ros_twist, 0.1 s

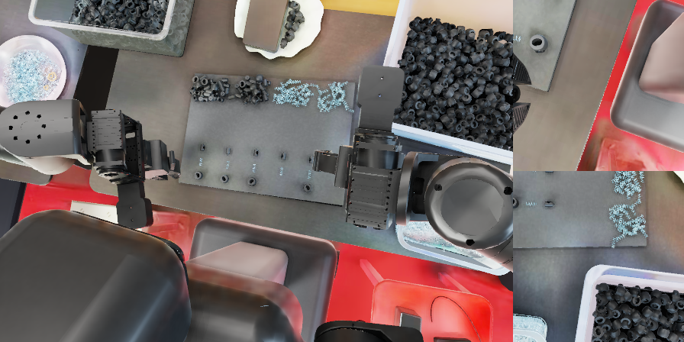R 271 -214 181, 20 2 -98, 6 -100 -1, 94. L 200 151 53, -8 -2 -100, -33 95 1, 15. Camera 181 -170 850, 7 18 -98, 19 -97 -16

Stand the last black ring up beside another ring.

right_twist: {linear: {x: 0.000, y: 0.000, z: 0.000}, angular: {x: 0.00, y: 0.00, z: 0.00}}
right_gripper: {position: 0.094}
left_twist: {linear: {x: 0.004, y: -0.055, z: -0.005}, angular: {x: -0.03, y: 0.17, z: 0.10}}
left_gripper: {position: 0.008}
